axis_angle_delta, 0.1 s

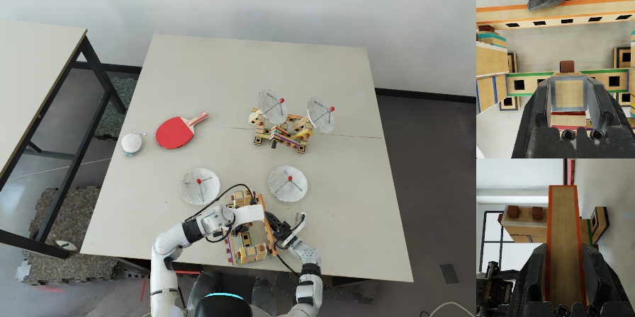R 361 -110 64, 70 72 1, -1 1 -100, 31. L 312 -35 108, 13 -47 -87, -97 -26 0, 31. Camera 65 -12 1050, 47 2 -88, 6 -100 1

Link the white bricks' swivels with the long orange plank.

right position: -0.1 0.2 0.0; rotation: 0.04 0.01 -1.00 0.8; gripper: 0.0
left gripper: 0.0
